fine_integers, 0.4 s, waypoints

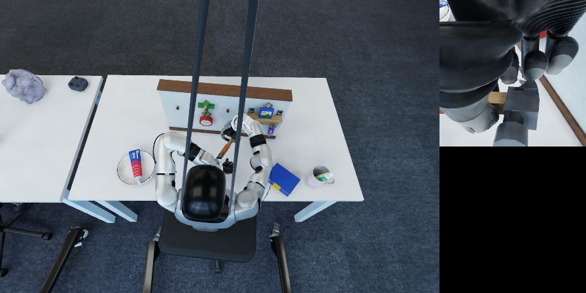R 333 -71 157, -53 -13 -84, 40 83 -38, 12, tips -41 79 126, -38 105 126, -32 75 77, -47 78 73, -57 81 60. L 246 -49 169, 97 3 -22, -19 -46 -87, 38, tips 12 72 133, 10 123 131, 14 81 76, 29 84 75, 42 84 66. Camera -196 -47 1057, 48 3 -88, 9 -100 2
33282,-7053,15729,-6882,-25221,3803,1248,-4109,7929,12633,-3846,10521,12598,-3246,7507,7731,-4723,7801,7307,-5705,8078,5999,24597,-4896,16881,-17610,10381,-13759,3753,1191,7185,13317,1005,12275,13108,1391,8149,7645,2909,8388,7476,4237,8447,6621

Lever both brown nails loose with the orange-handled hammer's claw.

33299,-6979,16420,-6713,-25212,3415,0,-4112,7935,12629,-3845,10475,12578,-3243,7508,7727,-4723,7801,7307,-5702,8080,5992,24811,-5053,17090,-17518,10312,-13911,3617,1187,7174,13320,1003,12283,13110,1391,8149,7645,2909,8388,7478,4237,8447,6621
